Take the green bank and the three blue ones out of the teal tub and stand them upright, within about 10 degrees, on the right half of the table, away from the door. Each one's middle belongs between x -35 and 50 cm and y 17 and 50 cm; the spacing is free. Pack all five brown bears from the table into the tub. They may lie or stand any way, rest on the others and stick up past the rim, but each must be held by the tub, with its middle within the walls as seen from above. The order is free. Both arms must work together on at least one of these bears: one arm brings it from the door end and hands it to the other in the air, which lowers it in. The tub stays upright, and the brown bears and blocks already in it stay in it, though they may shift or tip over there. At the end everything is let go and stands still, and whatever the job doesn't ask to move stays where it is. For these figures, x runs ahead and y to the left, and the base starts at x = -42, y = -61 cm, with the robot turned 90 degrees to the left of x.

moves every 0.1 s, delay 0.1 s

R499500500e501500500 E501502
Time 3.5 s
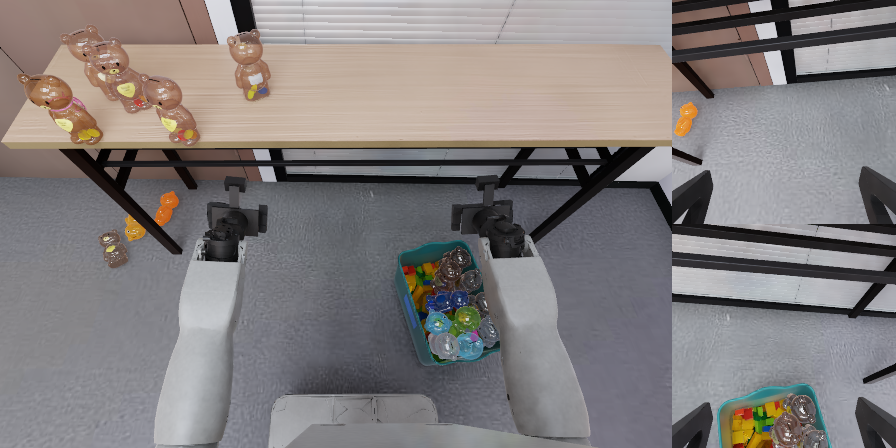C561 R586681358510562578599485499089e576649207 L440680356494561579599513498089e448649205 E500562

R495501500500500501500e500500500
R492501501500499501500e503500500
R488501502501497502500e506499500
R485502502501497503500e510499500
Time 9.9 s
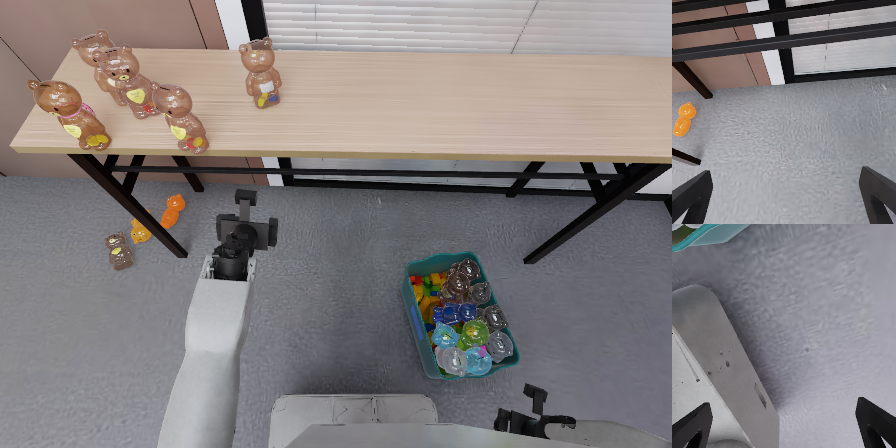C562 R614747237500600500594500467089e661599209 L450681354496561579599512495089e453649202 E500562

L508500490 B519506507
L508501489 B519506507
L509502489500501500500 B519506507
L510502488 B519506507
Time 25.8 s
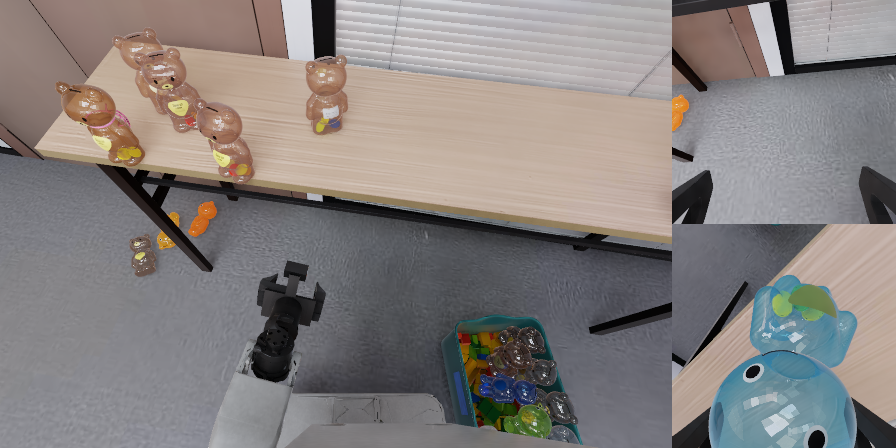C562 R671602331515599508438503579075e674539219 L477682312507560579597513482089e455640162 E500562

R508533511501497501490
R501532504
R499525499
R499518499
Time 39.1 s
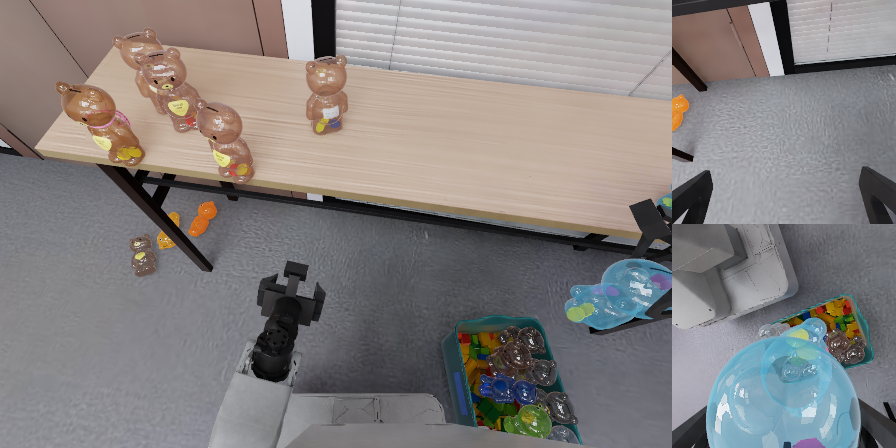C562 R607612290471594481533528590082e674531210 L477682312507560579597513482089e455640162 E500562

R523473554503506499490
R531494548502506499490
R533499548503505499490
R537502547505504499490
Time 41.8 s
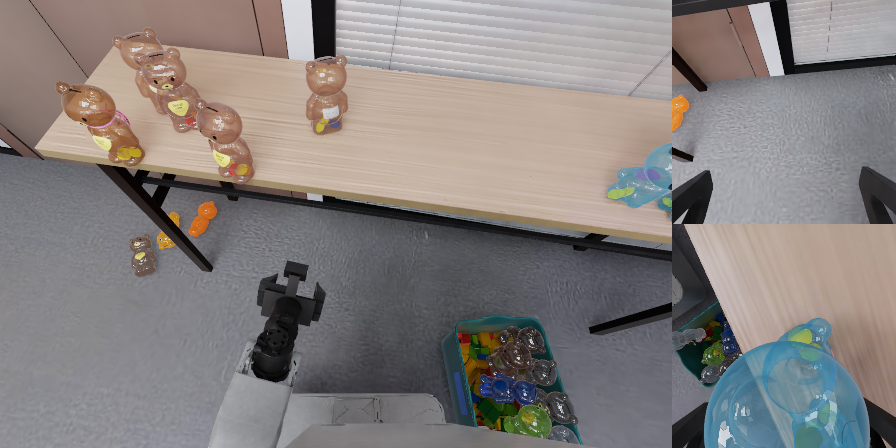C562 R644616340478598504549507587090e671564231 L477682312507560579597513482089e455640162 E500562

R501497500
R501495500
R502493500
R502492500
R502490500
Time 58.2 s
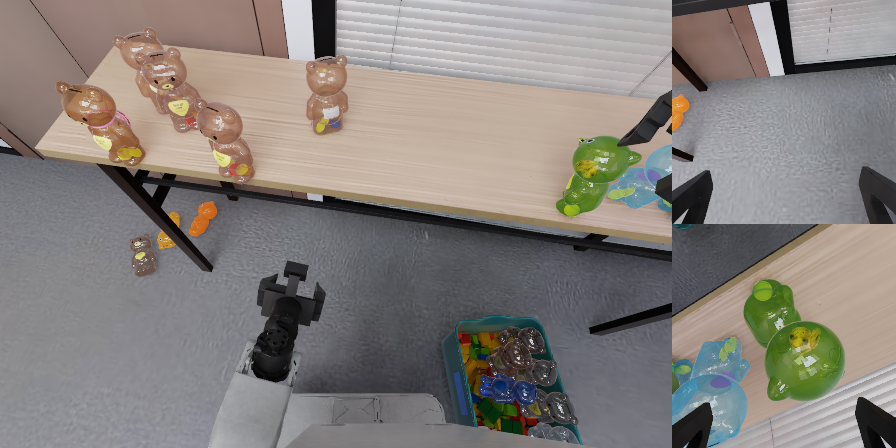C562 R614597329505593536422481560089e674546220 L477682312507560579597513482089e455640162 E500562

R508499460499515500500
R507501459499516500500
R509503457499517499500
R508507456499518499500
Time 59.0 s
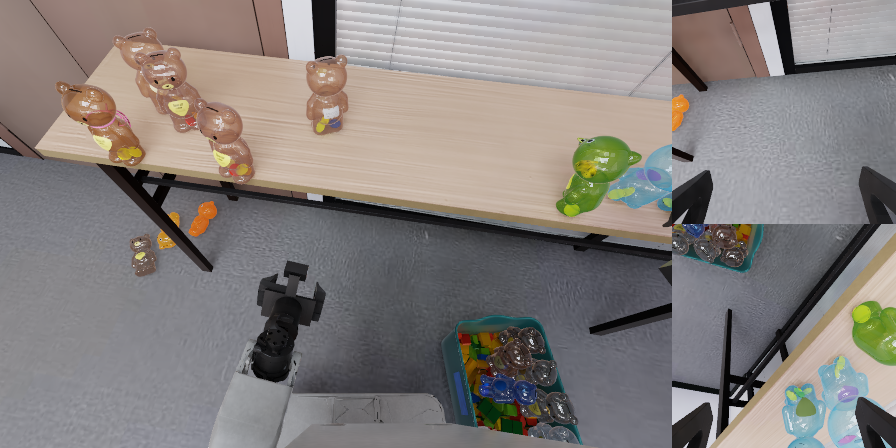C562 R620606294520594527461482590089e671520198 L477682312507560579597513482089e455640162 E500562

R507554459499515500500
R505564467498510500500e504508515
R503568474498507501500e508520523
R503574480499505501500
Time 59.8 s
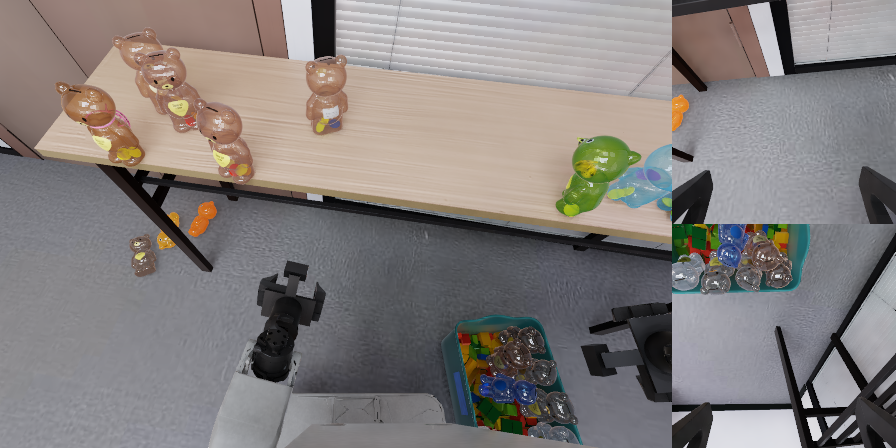C562 R625654273526594521487482598089e673534205 L477682312507560579597513482089e455640162 E500562

R502566483498504501500
R502565485499504500500
R502565485499504500500
R500566484499504501500
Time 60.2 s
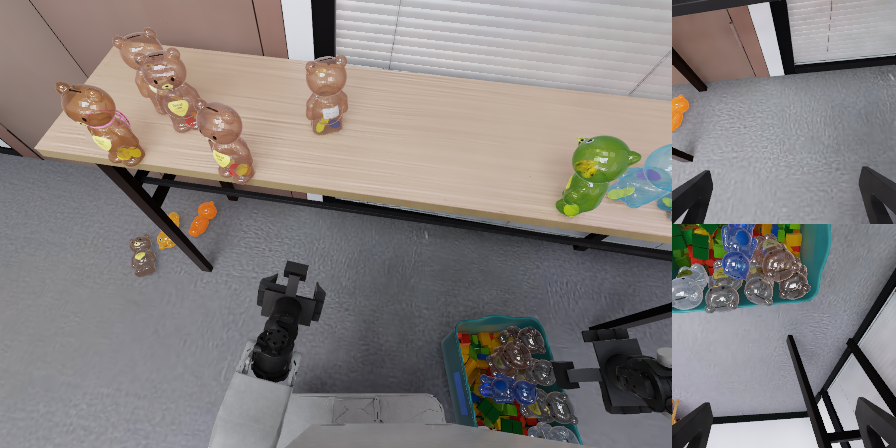C562 R627679268527594519492482598089e674551211 L477682312507560579597513482089e455640162 E500562

R501566484499504501500
R502565484498504500500
R501565484498504500500
R500565485499504501500
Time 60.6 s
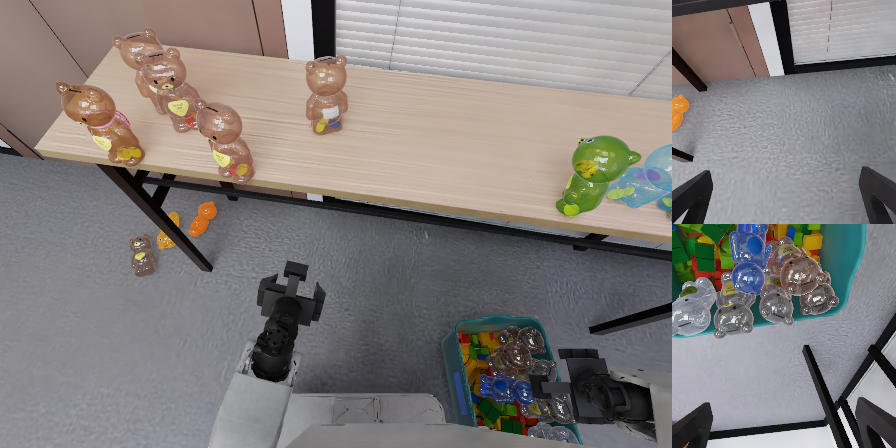C562 R630705263528594517498483598089e671569215 L477682312507560579597513482089e455640162 E500562

R500565483499504501500
R502564484499503501500
R503563487498502501500
R506561492499502500500
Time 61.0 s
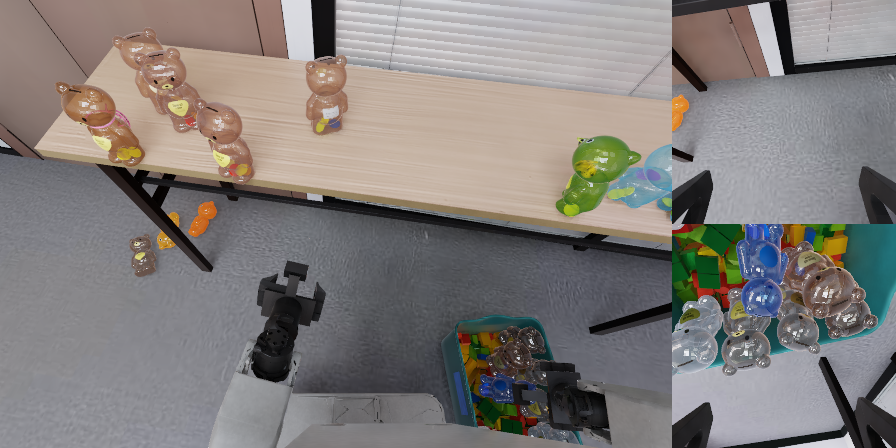C562 R632729258528595515503483599089e666587217 L477682312507560579597513482089e455640162 E500562

R507560496500502500500
R507558497
R508555500
R507541503
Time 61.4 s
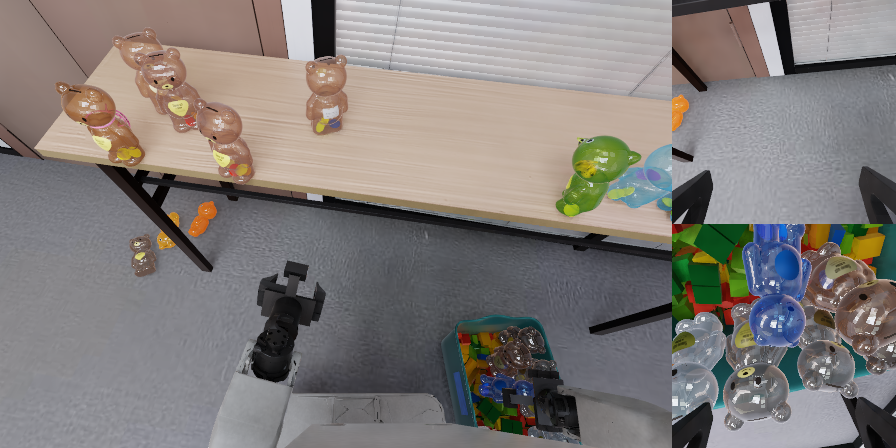C562 R636752256528595514505484599089e657602218 L477682312507560579597513482089e455640162 E500562

R505530503
R499516501
R501506499
R503501499
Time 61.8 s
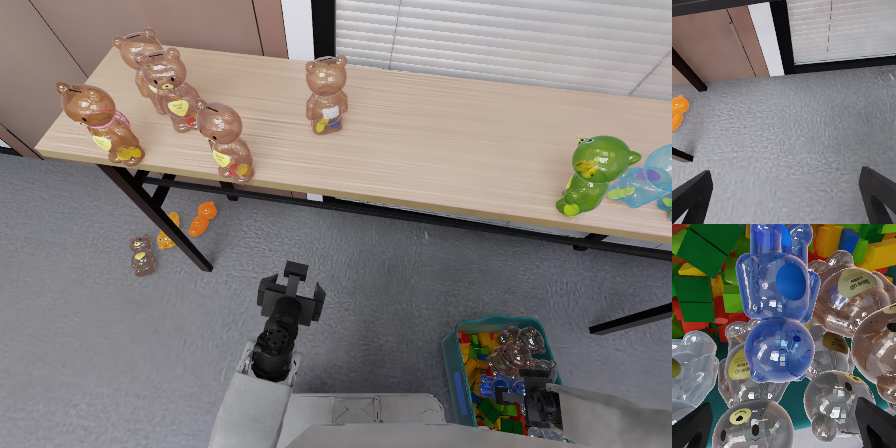C562 R637763258528595514505484599089e651611219 L477682312507560579597513482089e455640162 E500562

R503501499
R502501499
hold
hold
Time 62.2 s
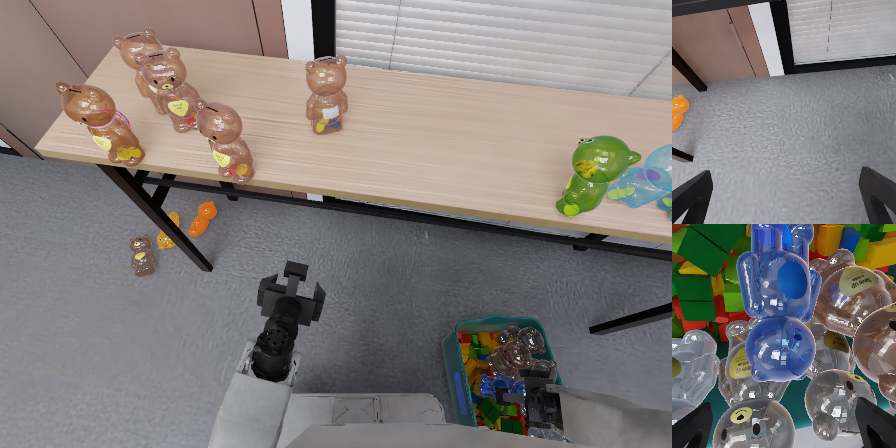C562 R637763257528595514505484599089e651611219 L477682312507560579597513482089e455640162 E500562

hold
R502512501500501500491
R504523502500501500491
R506531503500500500494
R497534503
R497531503
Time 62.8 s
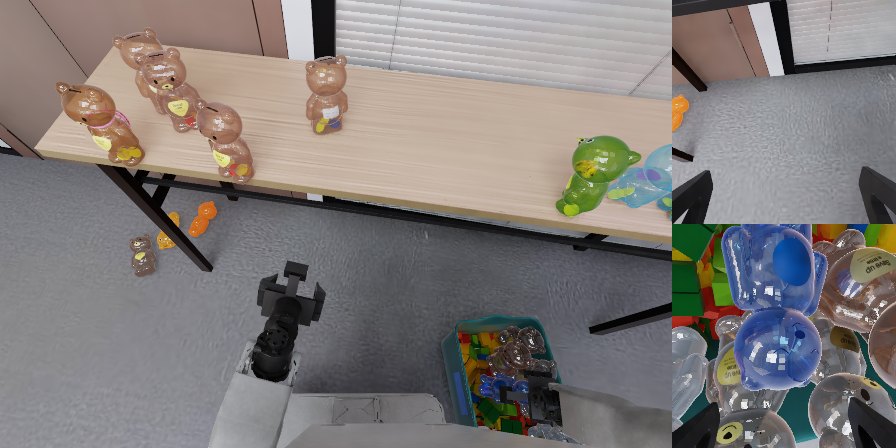C562 R643770258529595513506484599080e646616220 L477682312507560579597513482089e455640162 E500562

R498527503
R502522503
R502519503
R499512503
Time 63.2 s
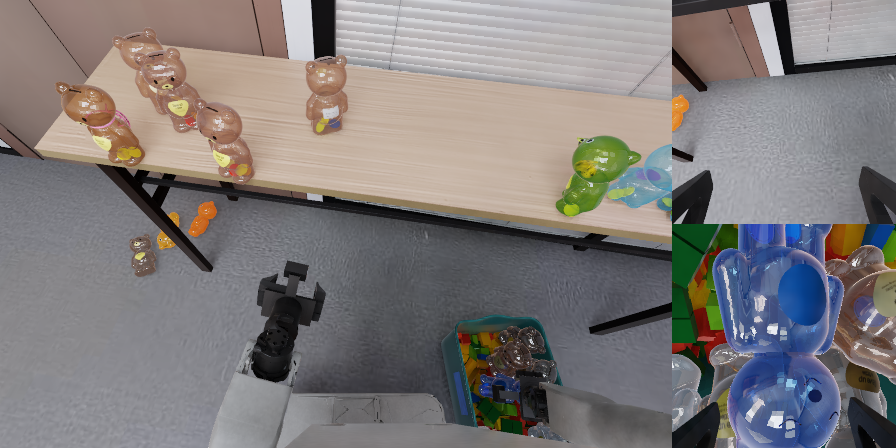C562 R643780259527595513506485599080e639624221 L477682312507560579597513482089e455640162 E500562

R498505503
R496502503500500500491
R497501503500500500491
R497501503500500500482
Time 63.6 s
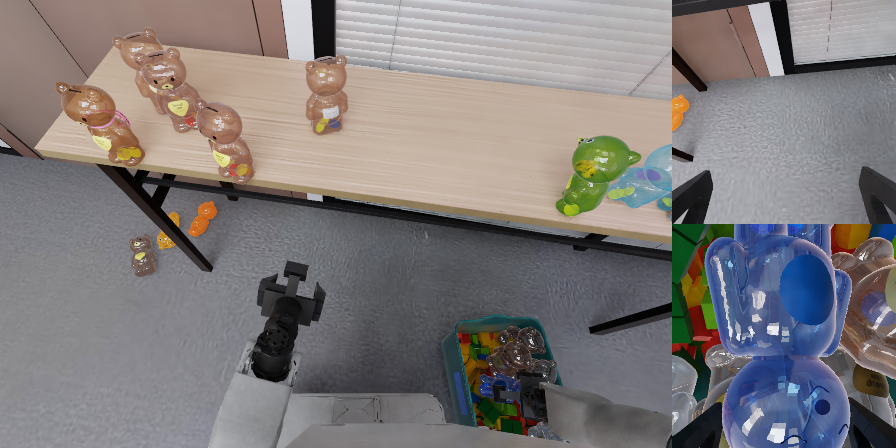C562 R644782259528595513506485599073e636626221 L477682312507560579597513482089e455640162 E500562

R497501503500500500482
R497501502500500500482
R497502502500500500482
R497502501500500500491
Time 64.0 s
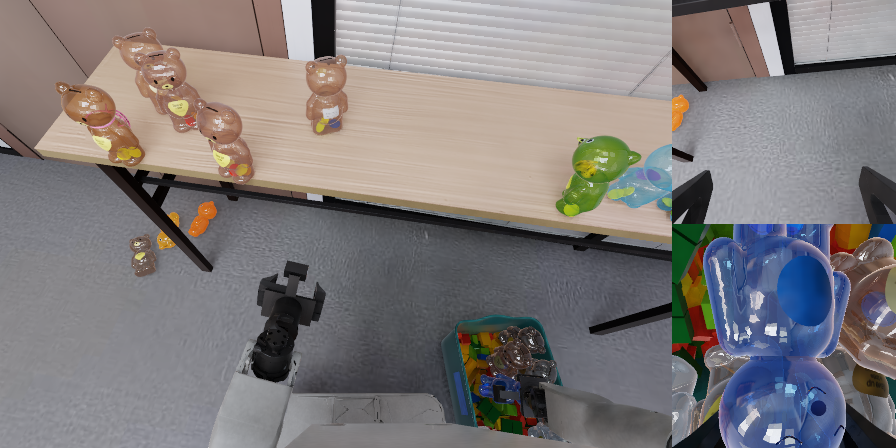C562 R644782259528595513506485599062e636626221 L477682312507560579597513482089e455640162 E500562

R498502500500500500491
R499488500500500500491
R499474500
R499464500500499501490
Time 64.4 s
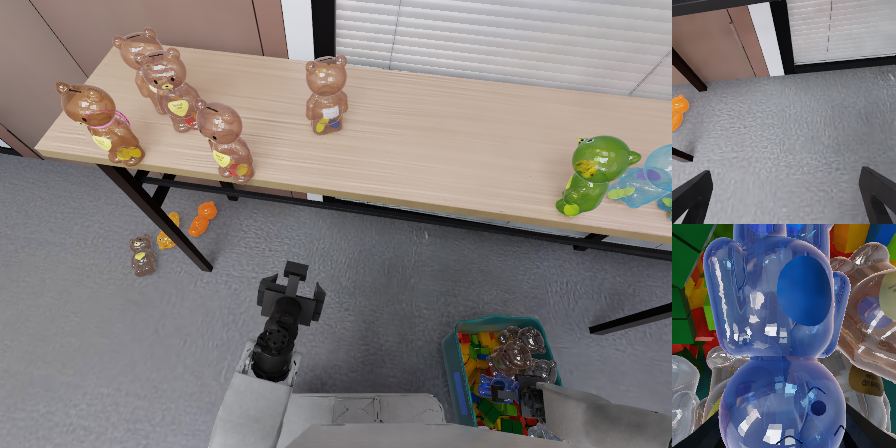C562 R640779259528595513506484599062e639624221 L477682312507560579597513482089e455640162 E500562

R512458500500498498490
R518453500501496495490
R516450500502493495490
R510448501503492495490e532457500
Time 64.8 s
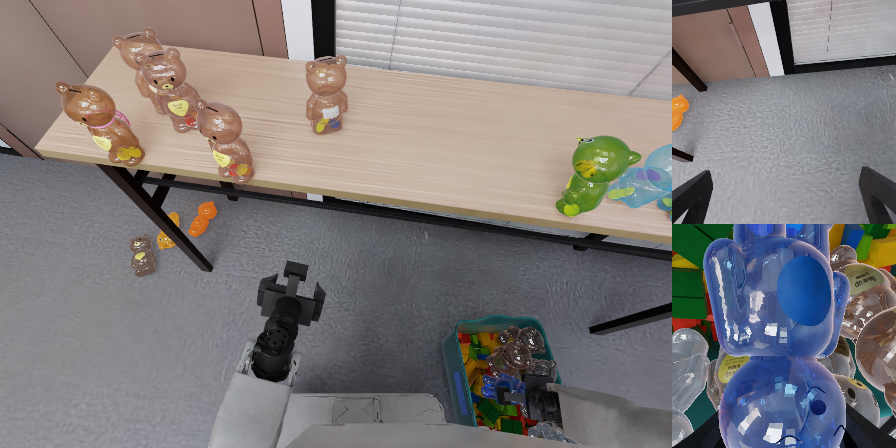C562 R640763258528595515501484599062e651611219 L477682312507560579597513482089e455640162 E500562

R508446504503492495490e529457501
R505441513504491495490
R503438517504490494490
R497434517503489494490
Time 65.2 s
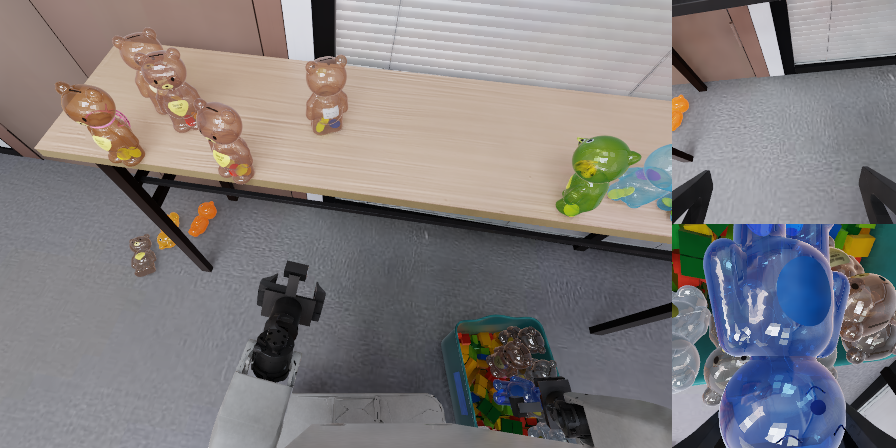C562 R638742258531592522486482597062e662595219 L477682312507560579597513482089e455640162 E500562

R491432517503488495490
R484431521503488496490
R482430526503488495490
R479430528504488496490
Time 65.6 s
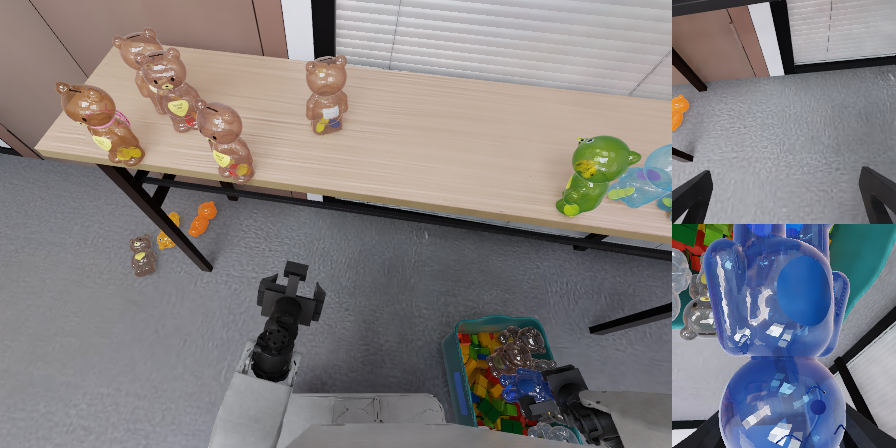C562 R631716263532590529467482593062e669579218 L477682312507560579597513482089e455640162 E500562

R476431528504488496490e509468490 Le505501499
R477432526503488496490 Le506501499
R474431522503486496490
R474435509499487496490 L497493501501499499500
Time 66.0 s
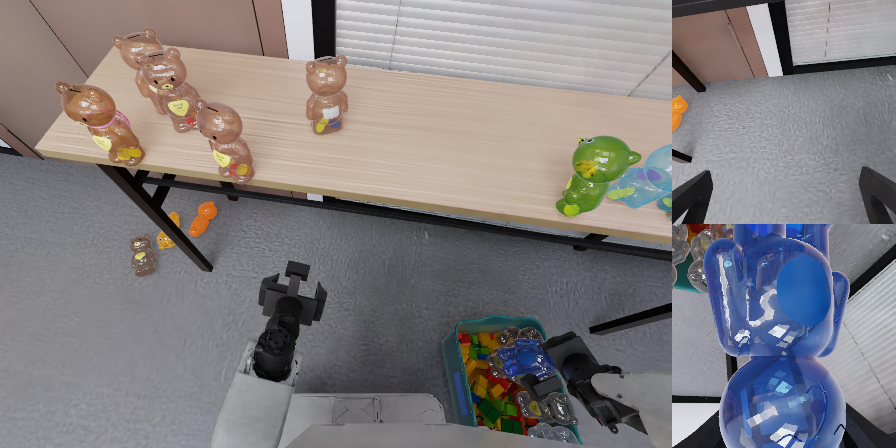C562 R620688275530586541449478583062e672567216 L478682312507560579597513481089e456640162 E500562

R476434519502488496490 L494486503503498499500
R476430529505487496490 L489476506505496499500
R474431526504487497490 L489472506506496498500
R475434521502488496490 L487464508509495498500
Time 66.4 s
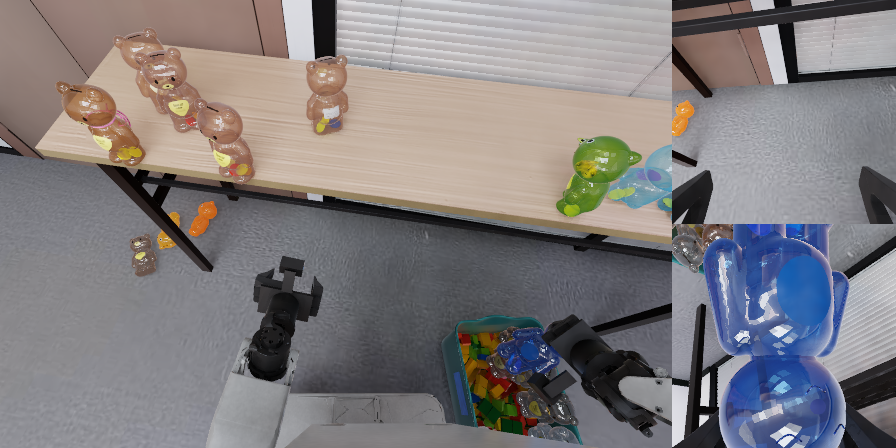C562 R608663280526585546433482572062e674557214 L475675314506557582598512484089e457639161 E500562

R475433523502487496490 L484460509510495498500
R473433525503487496490 L483458509509495498500
R474433523504487496490 L483456510509494498500
R473436525504487497490 L483455510510494497500
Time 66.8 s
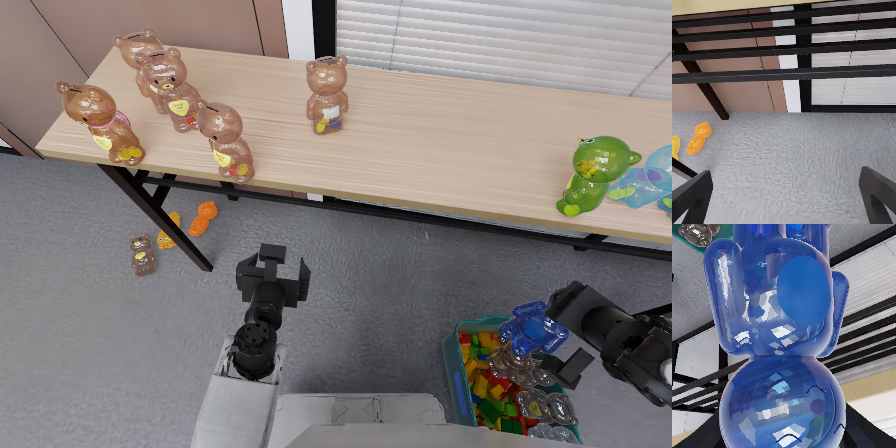C562 R596636289522583552419485557062e674552214 L469659318501546589599511493089e459639161 E500562

R475437528504487496490 L484456511510494497500
R478442539506486494490 L483456511510494498500e501505508
R478448546507485494490 L483454512511495498500e498506511
R482460555508486494490 L483454514511495498500
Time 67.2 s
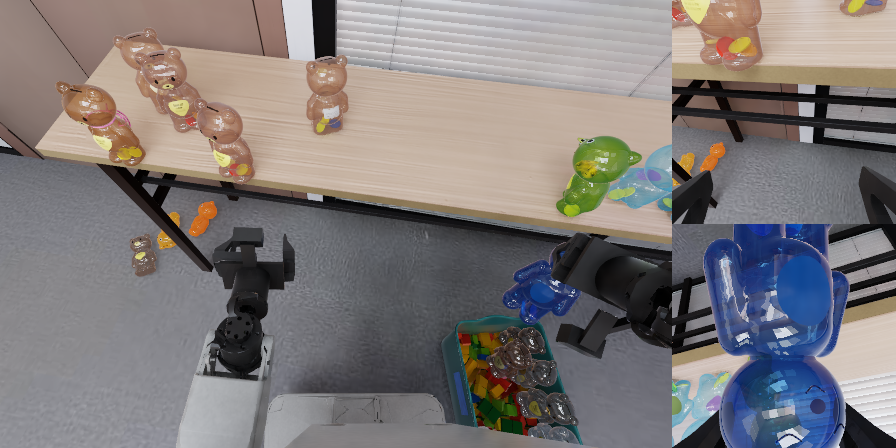C562 R587612300516579560408489539062e674553220 L462641321495534594600507503089e462640163 E500562

R489468562510487493490 L480456516511494498500
R497481566511489493490 L484460519511494497500
R500490566511490494490 L485463521511494497500e500512526
R506500565511492493490 L487473523510495498500e495511527
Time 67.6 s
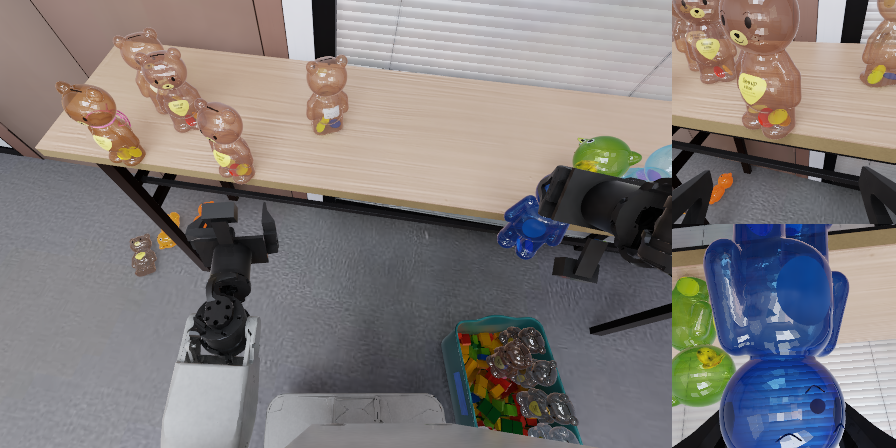C562 R582602324511569572402495520062e671561232 L455625328488520597599503512089e463643170 E500562

R508505564511493493490e491524518 L490482524508497500500
R508516550508495495490e492523513 L492493519505497500500
R507527540506496496490 L495498515504497499500
R505540518500498498490 L497500508e493504508
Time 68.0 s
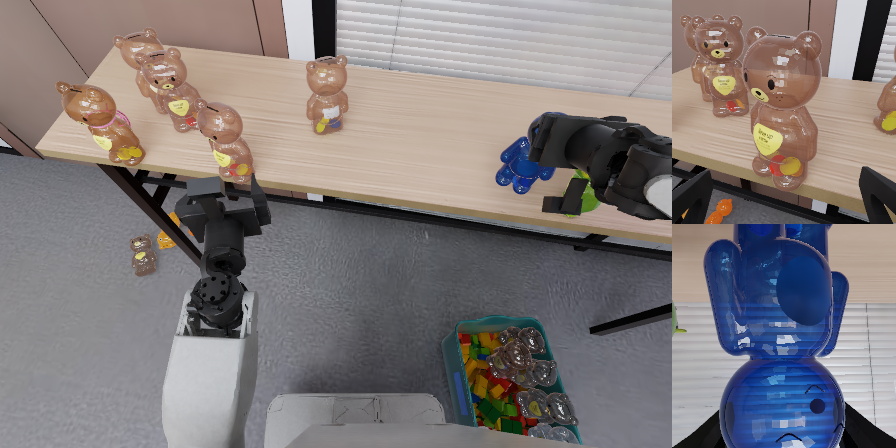C562 R584601349508554584400501509062e668568239 L451617336483510598599500517089e461646179 E500562

R503533506 L499502503e488502503
R502521501
R503515501
R504510500
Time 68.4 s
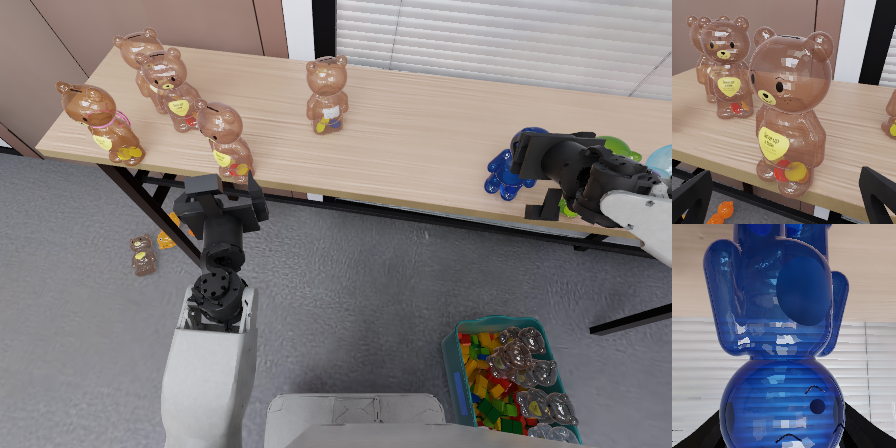C562 R584611352507554584400502507062e666573241 L450618337482509598598499518089e459647180 E500562

R504509499
R503508498
R503508498
R503508498
R503508498
R503508498
R503507498
R503507498498500499530 L498501513
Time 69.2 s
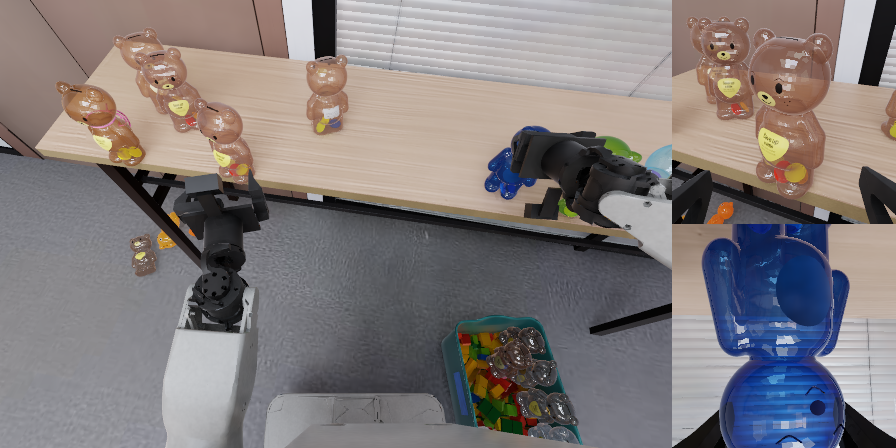C562 R584611353507552585400502507062e666573241 L450618337482509598598499519089e459647181 E500562

R502506499498500499530 L497502526
R501504499499500500521 L496502538
R500495502 L496502542
R500493500 L494503540e491507542
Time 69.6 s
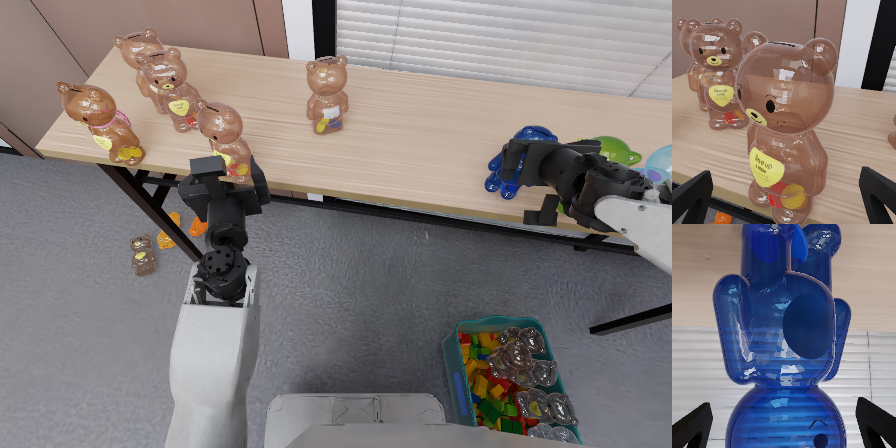C562 R585615351508555583400503507089e666573240 L449618347481508598598500519089e459649191 E500562

R499495497 L494503537e490505538
R498493494 L494503530
R499492491 L495502525
R500486482 L497502514
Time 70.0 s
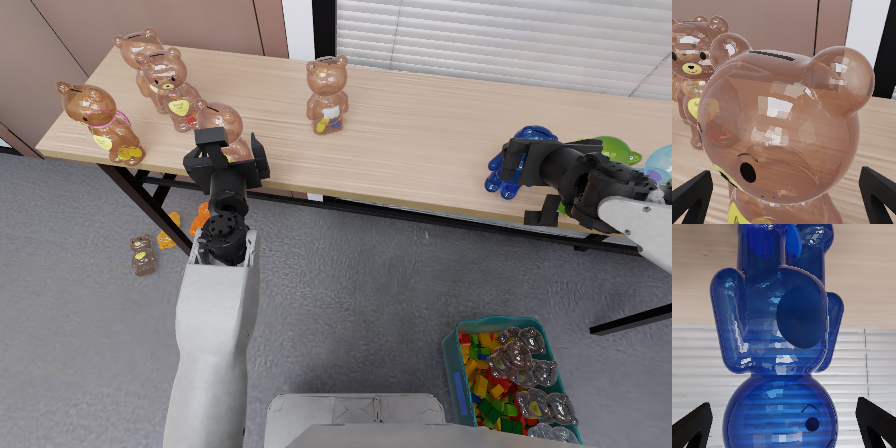C562 R584613350507555583400503507090e667572239 L448619361482508598598499518089e457651204 E500562

R499481474 L498501505
R495476464499502502500 L499502500499500500491
R493474458496503503500 L499503499499500500491
R484481462490506508500 L499504499499501500482
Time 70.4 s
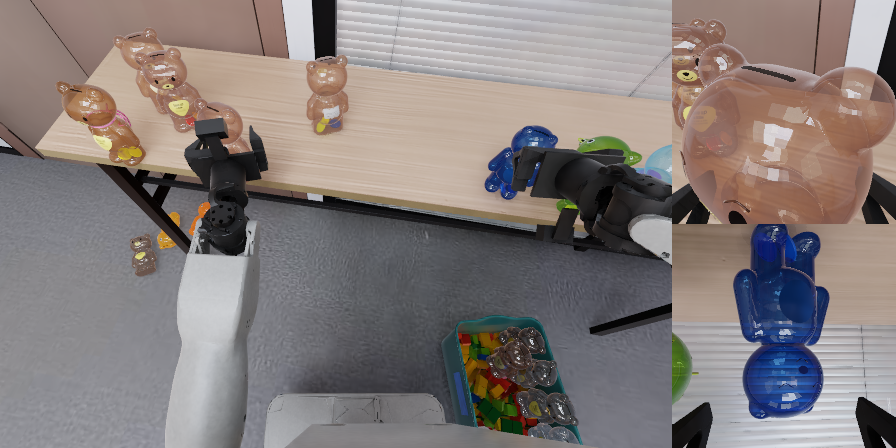C562 R583607338508558581400501509090e669568235 L447619363482508598598499518082e457651208 E500562

R480489468485510513500 L499503499500500500482
R473491476484511516500 L500490493500500500482
R469493477483511517500 L503478486500501500482
R466496476480512518500 L506478473501503500482
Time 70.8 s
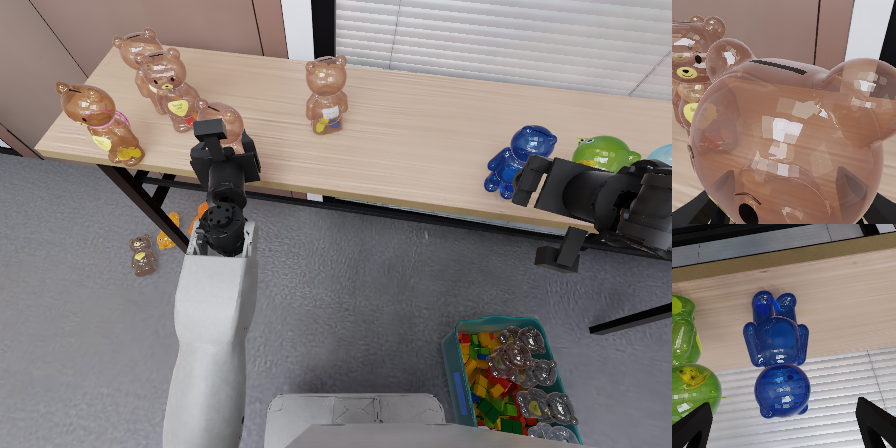C562 R576605323508578563404488527090e668567239 L447618362482510598598500518060e456651206 E500562

R465497477479513518500 L508488463501504500482
R462500479479514519500 L510503458499506500491
R462503482478515519500 L512510457499508500491
R461507484477515519500 L515511459500510501491
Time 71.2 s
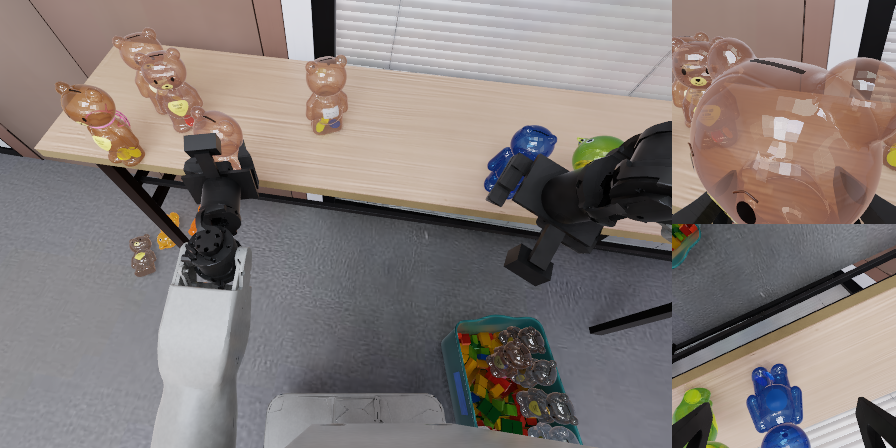C562 R563606311495594533417477552090e663574250 L451613348489509599599499511058e454650194 E500562

R459510487477514519500e487512521 L517513461500511501490
R456517491477514520500e486514519 L522519463499514500490
R456518496477515519500 L526522463499517500490
R456519506480515518500 L534530464500523501490
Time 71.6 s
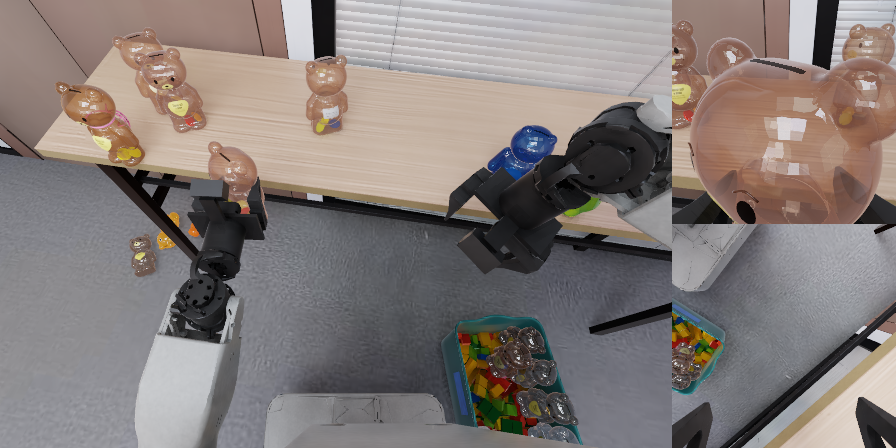C562 R546611305472596502438480576090e657581257 L459618333507509599600499493058e445644176 E500562

R453530504478513517500 L541537465500527501490
R454538505479511515500 L545545470499530501490
R456536511482510514500 L547551474499531501490
R460536511486508511500e472533509 L547550478500533501490
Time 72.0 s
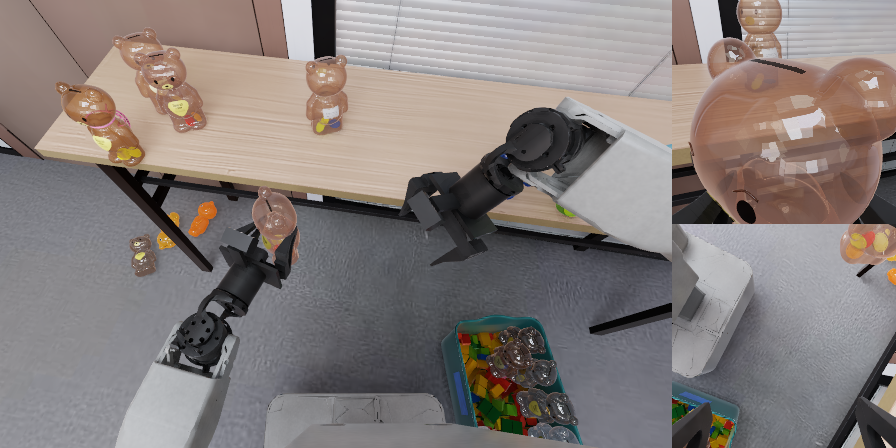C562 R529621309450585484457491590090e647594262 L477633320546508589589499454058e430637166 E500562

R462536510489506508500e473529508 L548548479500534501490
R472528504494503504500 L543543484501531501490
R478519500498501503500 L538538488502527501490
R488510497 L527526493502520500490
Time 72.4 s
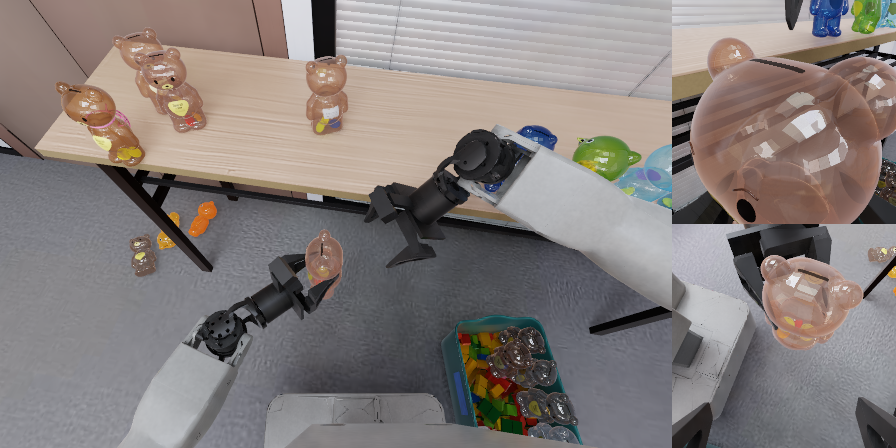C562 R516633312440577477464500593090e638605264 L498653309581510558558498419058e417636175 E500562

R497504499 L519517497501514500490
R501502502 L508506501501506500490
R501501503 L502501503
R501501502
